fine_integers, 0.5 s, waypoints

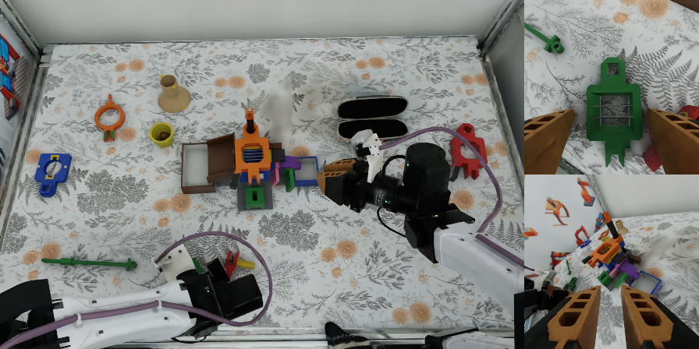R 324 -119 144, 45 83 -33, 70 -56 -44, 24. L 149 150 17, 42 29 -86, 52 -85 -3, 90. Camera 5 -2 845, 42 0 -91, -1 -100 -1
32412,-11867,14352,-19680,-5912,-10407,2364,14851,14965,1726,-27724,-7727,-7477,8965

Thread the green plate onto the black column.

32408,-11857,14373,-19677,-5916,-10407,2368,15369,14673,1291,-27962,-8016,-7599,8997
